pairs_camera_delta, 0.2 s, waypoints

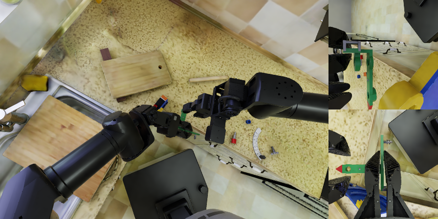R 106 16 686, -33 21 92, -92 -30 -26, 41. L 106 92 684, 66 30 69, 26 -95 16, 6. Camera 799, 14 -19 -97

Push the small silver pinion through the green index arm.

R: position x=+9 y=+0 z=-9 rotation rx=+0.7 ry=+0.0 rz=-0.4 grip=+22 | L: position x=+0 y=+0 z=+0 rotation rx=+0.0 ry=+0.1 rz=+0.0 grip=-6
